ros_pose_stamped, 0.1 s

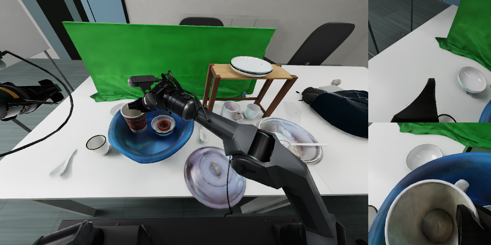R 412 196 191, 56 49 -67, 51 -84 -18, 11. L 296 435 312, 77 42 -48, 54 -83 13, 78. Camera 6 43 527, 68 -3 -73, -1 -100 3
right_pose: {position: {x: 0.4116, y: 0.1959, z: 0.1910}, orientation: {x: -0.888, y: -0.211, z: -0.361, w: 0.190}}
right_gripper: {position: 0.0105}
left_pose: {position: {x: 0.2962, y: 0.4346, z: 0.3117}, orientation: {x: -0.815, y: -0.277, z: -0.501, w: 0.090}}
left_gripper: {position: 0.0778}

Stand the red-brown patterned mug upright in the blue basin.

right_pose: {position: {x: 0.4128, y: 0.1961, z: 0.1901}, orientation: {x: -0.888, y: -0.209, z: -0.363, w: 0.192}}
right_gripper: {position: 0.0000}
left_pose: {position: {x: 0.2963, y: 0.4344, z: 0.3115}, orientation: {x: -0.815, y: -0.278, z: -0.501, w: 0.089}}
left_gripper: {position: 0.0774}
